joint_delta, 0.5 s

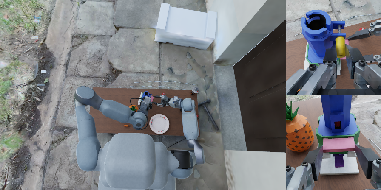R joints 121 -62 -154 90 2 -9 -74, 441 -107 282, 25 85 -47, 96 -28 -1, 50. L joints -18 -70 83 -121 -113 -13 -78, 421 -70 361, 68 -22 -70, -28 -96 2, 13. Camera 70 -38 1529, 31 1 -95, 3 -100 0

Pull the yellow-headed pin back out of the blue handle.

R500500500500500500500489 L481492526479496466492487
